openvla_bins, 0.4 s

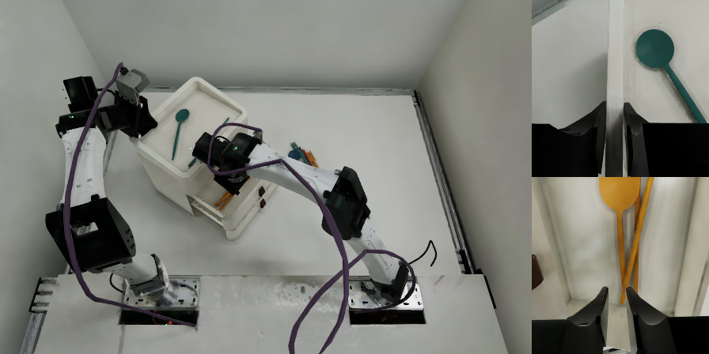R -104 21 936, -3 9 100, 77 64 -3, 16. L -307 -151 886, 48 -35 81, 83 48 -28, 16. Camera 964, 2 -50 -87

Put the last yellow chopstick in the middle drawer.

129 129 129 128 128 129 44 128 128 128 128 128 128 0
